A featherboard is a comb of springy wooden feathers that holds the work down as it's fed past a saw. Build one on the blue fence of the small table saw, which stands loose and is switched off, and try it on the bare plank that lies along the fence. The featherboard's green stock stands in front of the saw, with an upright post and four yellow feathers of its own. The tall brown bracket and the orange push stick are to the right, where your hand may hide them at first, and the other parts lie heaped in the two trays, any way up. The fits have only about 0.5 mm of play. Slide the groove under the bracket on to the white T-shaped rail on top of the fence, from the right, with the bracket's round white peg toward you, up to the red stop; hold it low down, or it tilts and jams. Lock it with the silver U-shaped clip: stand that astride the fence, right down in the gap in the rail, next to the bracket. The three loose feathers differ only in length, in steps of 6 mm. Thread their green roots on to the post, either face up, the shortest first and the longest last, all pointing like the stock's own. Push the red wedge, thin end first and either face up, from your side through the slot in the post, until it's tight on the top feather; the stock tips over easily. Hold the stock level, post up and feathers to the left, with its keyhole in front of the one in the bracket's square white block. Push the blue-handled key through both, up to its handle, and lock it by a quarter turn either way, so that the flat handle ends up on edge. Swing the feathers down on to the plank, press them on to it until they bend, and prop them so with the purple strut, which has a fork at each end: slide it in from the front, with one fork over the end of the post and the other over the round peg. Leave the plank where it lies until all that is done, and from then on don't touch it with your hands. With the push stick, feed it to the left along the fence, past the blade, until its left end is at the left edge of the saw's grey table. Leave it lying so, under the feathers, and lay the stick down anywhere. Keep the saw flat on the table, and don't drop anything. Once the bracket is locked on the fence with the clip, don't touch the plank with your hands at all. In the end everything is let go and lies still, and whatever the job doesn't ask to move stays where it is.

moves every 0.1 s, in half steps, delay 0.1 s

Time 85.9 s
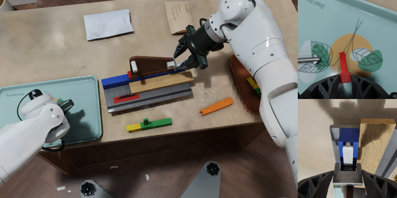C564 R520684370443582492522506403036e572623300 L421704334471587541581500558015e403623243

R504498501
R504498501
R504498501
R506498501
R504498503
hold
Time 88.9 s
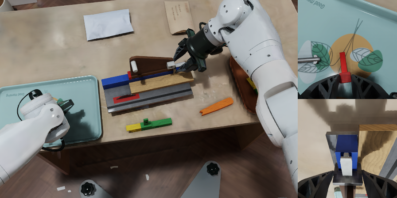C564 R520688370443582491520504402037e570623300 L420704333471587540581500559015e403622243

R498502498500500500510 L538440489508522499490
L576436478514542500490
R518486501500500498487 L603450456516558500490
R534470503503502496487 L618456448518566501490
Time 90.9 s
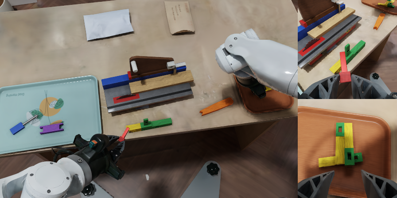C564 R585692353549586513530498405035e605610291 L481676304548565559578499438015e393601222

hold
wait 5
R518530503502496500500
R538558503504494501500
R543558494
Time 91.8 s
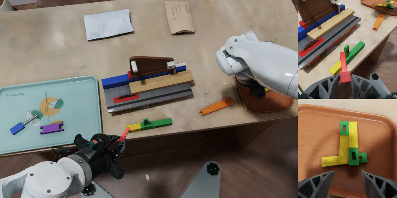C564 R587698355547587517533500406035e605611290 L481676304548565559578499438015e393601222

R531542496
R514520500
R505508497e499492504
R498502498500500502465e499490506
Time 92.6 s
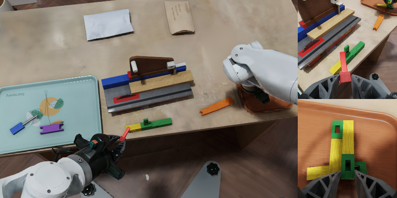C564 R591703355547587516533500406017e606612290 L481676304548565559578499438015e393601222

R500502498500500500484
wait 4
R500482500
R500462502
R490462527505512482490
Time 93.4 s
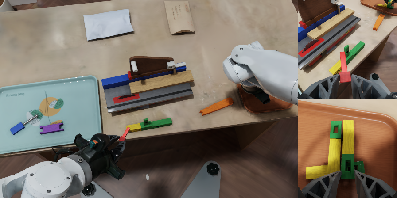C564 R591701354547587516533499406017e604612290 L481676304548565559578499438015e393601222

R479474552511522467490
R453500572510506473490
R458516583506490483490e388512547
R468524570500476498490e436504523
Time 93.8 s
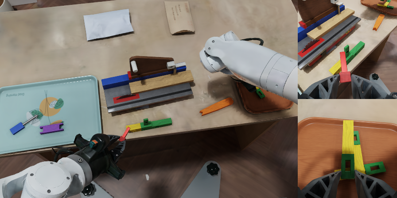C564 R585698365562576517527500404017e591613298 L481676304548565559578499438015e393601222

R477520559497466508490
R492526529499482506490
R499532506
R498522498
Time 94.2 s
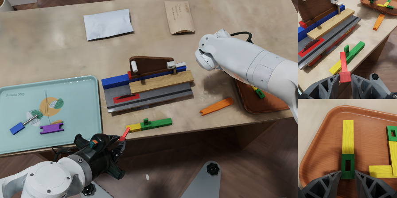C564 R581704375557578527542500409017e584615301 L481676304548565559578499438015e393601222

R498506498
R498500500500500502514
R498500500500500502512
R498500500500500500509
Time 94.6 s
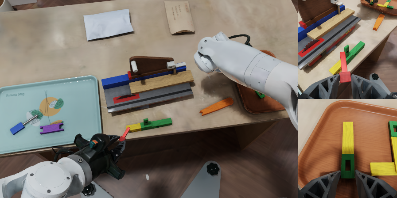C564 R581705375557578527542500409023e583616301 L481676304548565559578499438015e393601222

hold
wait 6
R492490497
R485478492
R490470486493482503506
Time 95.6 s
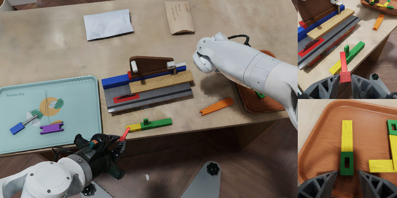C564 R579704373557578526542500409027e586614300 L481676304548565559578499438015e393601222

R503470480487464504506
R520476473483448506500
R525482469480436509500
R533486466479434509500
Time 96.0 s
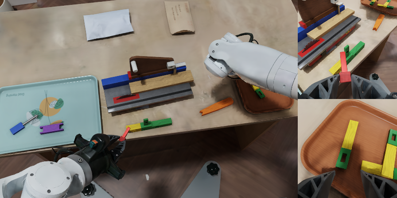C564 R581699368541584535572493431033e599608295 L481676304548565559578499438015e393601222

R533486466479436507500
R533486464479436507500
R533486464479434509500
R535484465477436509500
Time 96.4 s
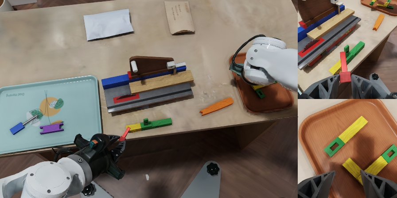C564 R586697361518592535597490478033e614600285 L481676304548565559578499438015e393601222

R535484465477438507500
R535484467479438507500e532488460
R537486465479438509500e523490469
R530490472483452508500
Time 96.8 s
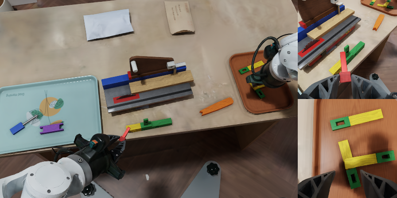C564 R592694354497597523596496528033e621596277 L481676304548565559578499438015e393601222

R526490475485462504500
R514494486492482503500
R508498497
R504500499
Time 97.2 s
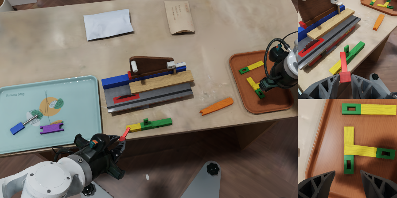C564 R595693351492598516590500543033e622595276 L481676304548565559578499438015e393601222

hold
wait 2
R497534504
R497568510
R494570501
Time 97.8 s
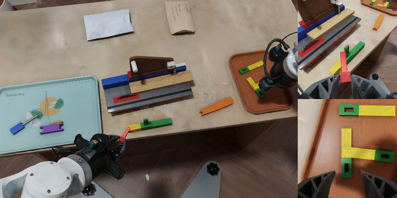C564 R595697353492598517590500543033e621596277 L481676304548565559578499438015e393601222

R498550500
R498524502
R498508498
R498502498498498500467
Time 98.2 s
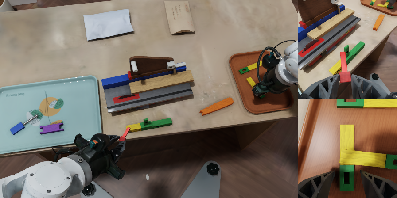C564 R595705353492598516590500543033e618599281 L481676304548565559578499438015e393601222

R496502497498498500467
R498500500500500500482
R498500500500500500484
R498500500500500500484
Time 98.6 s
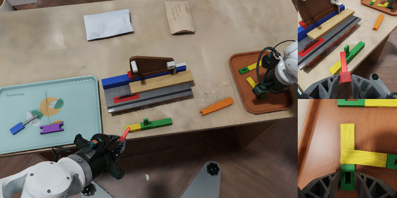C564 R595705353492599515590500543017e618599281 L481676304548565559578499438015e393601222

R498500500500500500484
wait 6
R485500494
R470500486
R472476486
R483454490
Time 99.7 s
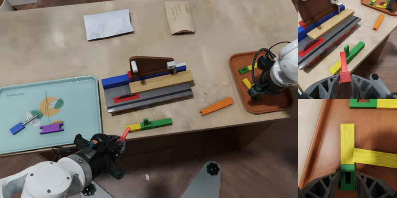C564 R590704350493599514590500544017e619599281 L481676304548565559578499438015e393601222

R453448491504484503490
R420454481505468505490
R393464471503458505490
R388472466503454505490e487480518
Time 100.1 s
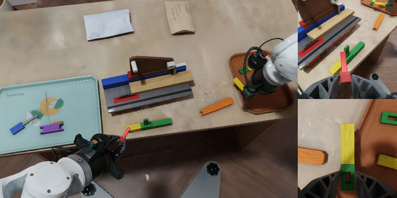C564 R578696348489598515582500557017e620596279 L481676304548565559578499438015e393601222

R378478463503450507490e480480527
R382478463503450505490
R380476465503452505490
R380476465503452505490
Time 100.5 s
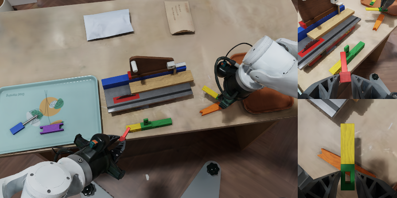C564 R554691340481597512558501582017e616593285 L481676304548565559578499438015e393601222

R382476465504450503490
R382476463502450500490
R382478465501452496490
R382482465501452494490
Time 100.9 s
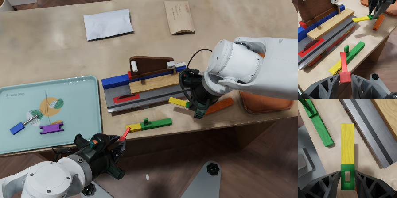C564 R529686333476597506525501597017e604590294 L481676304548565559578499438015e393601222

R383494467501452494490e391468557
R385504468501452494490e378470549
R411510475501460492490
R430512484501470494490
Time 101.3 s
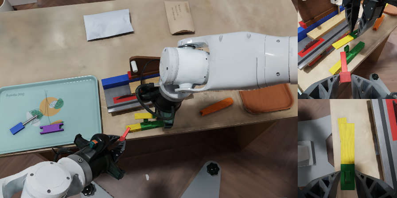C564 R505685325479598498491500600017e584585305 L481676304548565559578499438015e393601222

R464508495501486496490
R492502501
R504502503
R504502501
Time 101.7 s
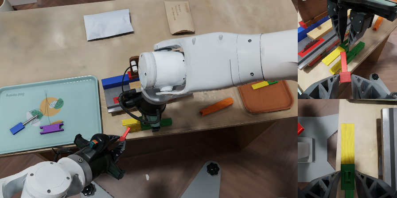C564 R498686323481598496481500598017e575585307 L481676304548565559578499438015e393601222

R504502503
R504502503
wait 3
R502504502502500498490
R501506506503498496490
R499508504
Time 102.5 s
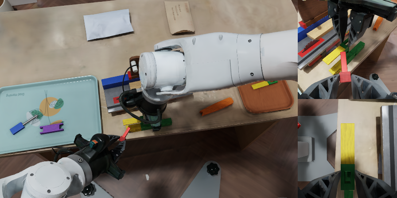C564 R498687324482598497481500598017e574585307 L481676304548565559578499438015e393601222

R500508500
R500510498e486488500
R500510500e484484502
R501508504
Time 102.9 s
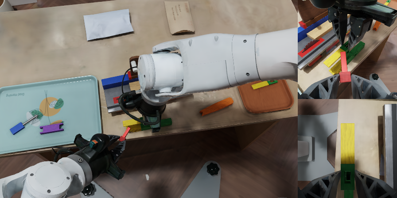C564 R498689324483598496481500598017e573584307 L481676304548565559578499438015e393601222

R499508504
R498506500
hold
hold
